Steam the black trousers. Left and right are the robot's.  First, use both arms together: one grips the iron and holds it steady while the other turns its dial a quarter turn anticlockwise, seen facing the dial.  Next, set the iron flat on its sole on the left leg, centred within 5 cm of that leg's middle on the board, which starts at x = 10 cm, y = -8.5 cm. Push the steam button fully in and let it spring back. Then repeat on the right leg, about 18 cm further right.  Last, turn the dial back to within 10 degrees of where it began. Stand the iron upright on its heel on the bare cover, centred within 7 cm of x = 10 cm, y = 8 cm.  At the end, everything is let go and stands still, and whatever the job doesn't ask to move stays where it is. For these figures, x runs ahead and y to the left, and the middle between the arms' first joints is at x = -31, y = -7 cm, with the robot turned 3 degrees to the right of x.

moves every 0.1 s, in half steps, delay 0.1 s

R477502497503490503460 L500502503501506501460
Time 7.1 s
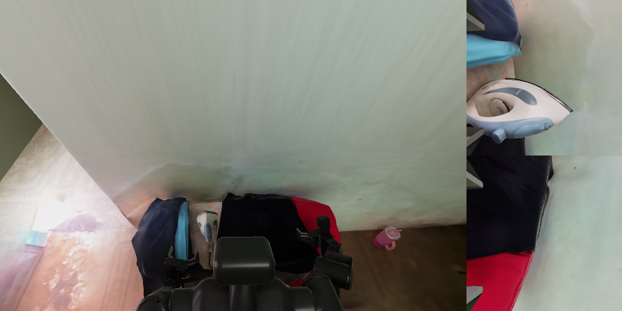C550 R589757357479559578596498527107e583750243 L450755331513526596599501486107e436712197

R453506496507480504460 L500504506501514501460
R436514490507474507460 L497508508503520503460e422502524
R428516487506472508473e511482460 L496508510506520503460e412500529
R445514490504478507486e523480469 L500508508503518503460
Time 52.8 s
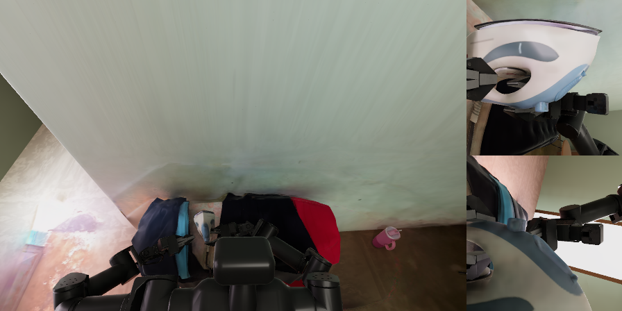C550 R467770343403518481478479595037e585744300 L454769344585525546541521411000e379702267

L475492489
L479492493500500497500
L484494493
L487496496500500497500
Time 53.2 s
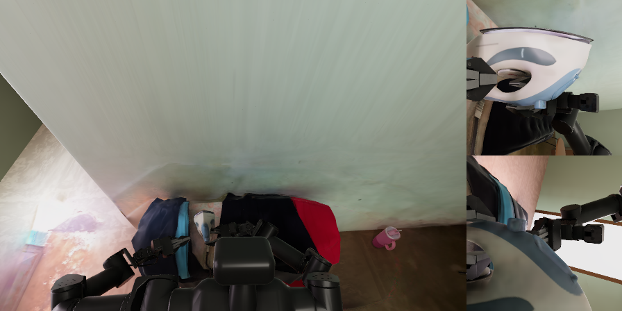C550 R467770343403518481478479595037e585744300 L449768342587522545541519411000e378701266

L492496497
L494498497
L494496497500500497500
L492494497
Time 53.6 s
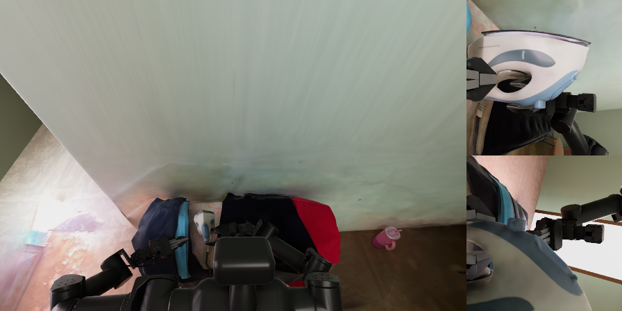C550 R467770343403518481478479595037e585744300 L448767342587521545541518411000e378700266

L490496496500500497500
L493496496
L497500497
hold
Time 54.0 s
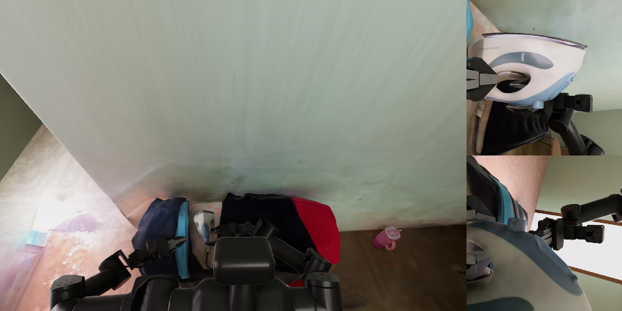C550 R467770343403518481478479595037e585744300 L446766341587519545542518411000e378700266

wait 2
R500500500500500500516 L500498500501500499540
R500500500500500500516 L500498500501500499540
R500500500500500500514 L500502500500500500540
L501500499500500500525
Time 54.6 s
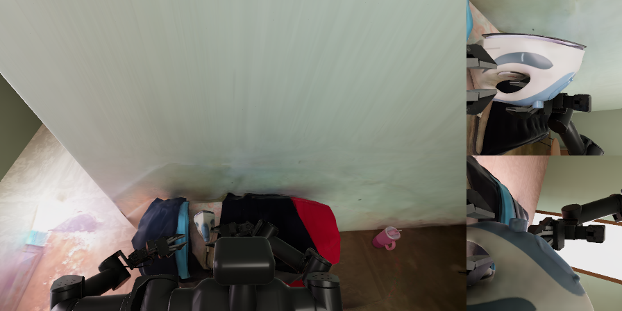C550 R467770343403518481477479595050e585744300 L446766341587519545542518411032e378700266

L501500499500500500514
L501500499500500500506
hold
hold
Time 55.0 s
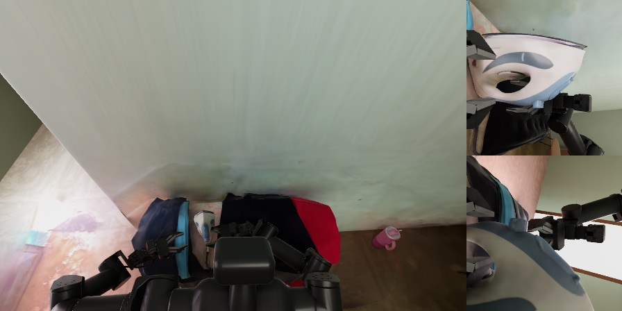C550 R467770343403518481477479595052e585744300 L446766341587519545542518411050e378700266

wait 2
R501498501
R504498501
R518496504
R533494507
R550492513
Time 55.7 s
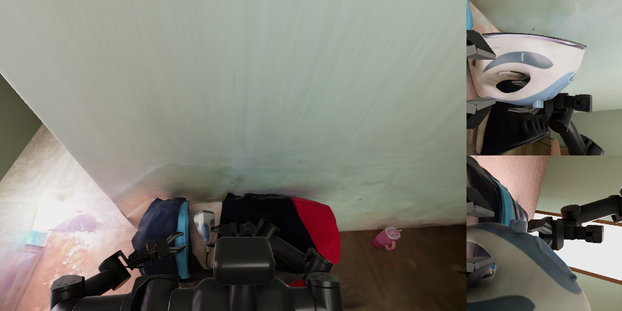C550 R469770343403518481477479595052e587744300 L446766341587519545542518411051e378700266

R555490513
R552492513
R531496506
R524496504
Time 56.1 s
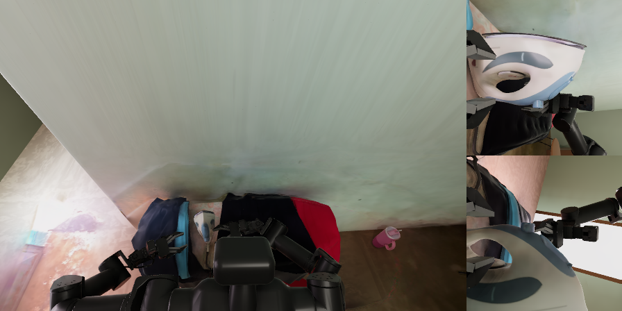C550 R479768345403518481477479595052e593742299 L446766341587519545542518411051e378700266

R524494504
R527496507
R521498504
R517498503e506502489
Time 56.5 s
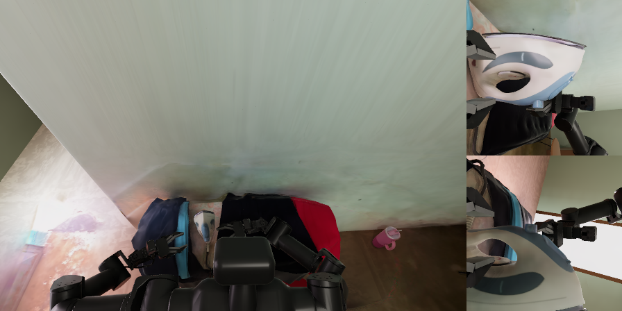C550 R484767346403518481477479595052e596741299 L446766341587519545542518411051e378700266

R513498501e504504490
R508498503
R510498501
R511498503
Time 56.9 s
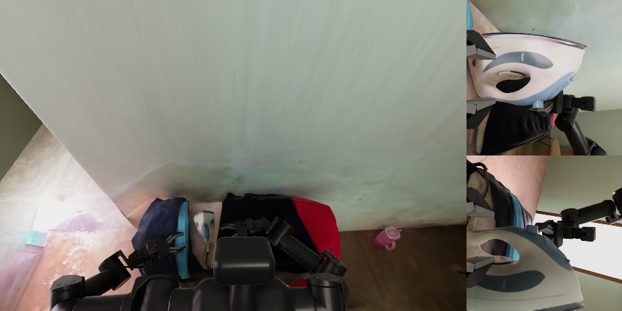C550 R486767347403518481477479595052e597741297 L446766341587519545542518411051e378700266

R511498503
R507498501
R504500501
hold
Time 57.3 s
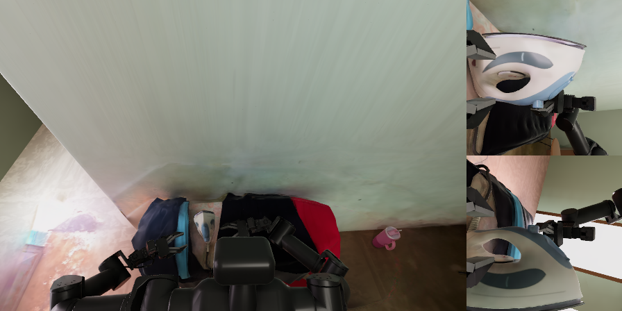C550 R487766347403518481477479595052e598740297 L446766341587519545542518411051e378700266

hold
hold
hold
hold
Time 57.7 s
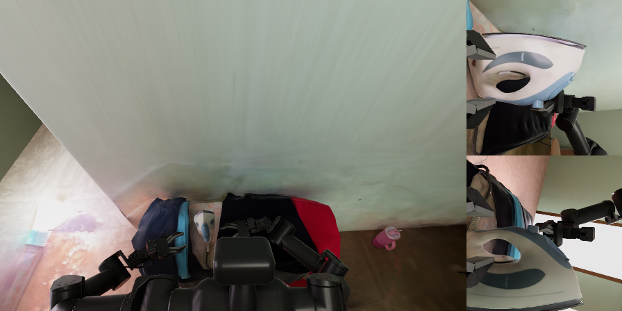C550 R488766347403518481477479595052e598740297 L446766341587519545542518411051e378700266

hold
hold
hold
hold
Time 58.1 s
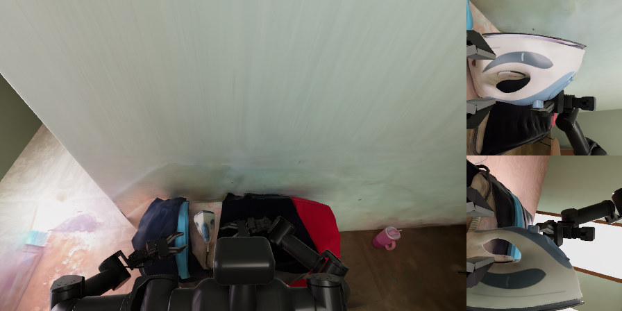C550 R488766347403518481477479595052e598740297 L446766341587519545542518411051e378700266

hold
hold
hold
hold
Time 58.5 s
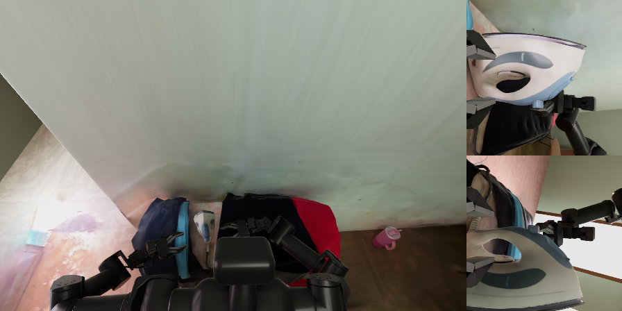C550 R488766347403518481478479595052e598740297 L446766341587519545542518411051e378700266

done
